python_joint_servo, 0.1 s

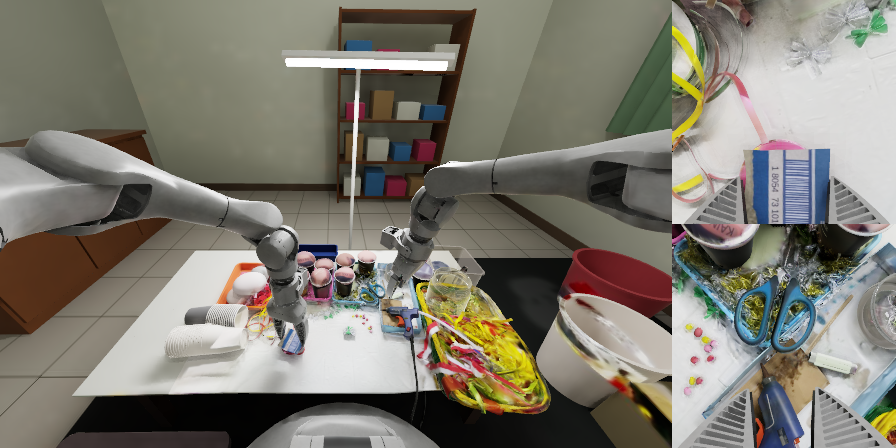R joints 51 -38 -115 -87 103 -61 -8, 572 -166 123, 20 7 -98, 67 -73 8, 44. L joints -50 32 131 -89 -149 43 37, 457 151 34, -1 0 -100, -30 -95 1, 61. Base. Camera 35 25 673, 86 0 -50, 1 -100 1
right.servo_j([0.888, -0.670, -2.008, -1.513, 1.795, -1.067, -0.132])
right.gripper.move(0.044)
left.servo_j([-0.873, 0.557, 2.294, -1.553, -2.607, 0.757, 0.648])
left.gripper.move(0.061)
base.move(0.000, 0.000, 0.000)

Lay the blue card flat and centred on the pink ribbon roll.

right.servo_j([0.889, -0.619, -2.026, -1.525, 1.643, -1.069, 0.037])
right.gripper.move(0.045)
left.servo_j([-0.867, 0.554, 2.294, -1.546, -2.605, 0.756, 0.645])
left.gripper.move(0.054)
